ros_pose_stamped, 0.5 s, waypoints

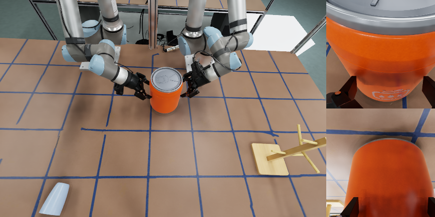R 370 -1 131, -5 74 -67, -100 -6 1, 89. L 358 157 132, 6 -74 -67, -100 -8 0, 89. Camera 871 15 817, -49 6 -87, 1 100 6
right_pose: {position: {x: 0.3696, y: -0.0012, z: 0.1311}, orientation: {x: -0.666, y: 0.627, z: 0.298, w: 0.274}}
right_gripper: {position: 0.0886}
left_pose: {position: {x: 0.3577, y: 0.1565, z: 0.1318}, orientation: {x: 0.673, y: -0.619, z: 0.299, w: 0.274}}
left_gripper: {position: 0.0886}

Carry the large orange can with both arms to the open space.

right_pose: {position: {x: 0.3691, y: 0.0011, z: 0.1196}, orientation: {x: -0.667, y: 0.624, z: 0.300, w: 0.276}}
right_gripper: {position: 0.0884}
left_pose: {position: {x: 0.3558, y: 0.1550, z: 0.1187}, orientation: {x: 0.673, y: -0.619, z: 0.298, w: 0.275}}
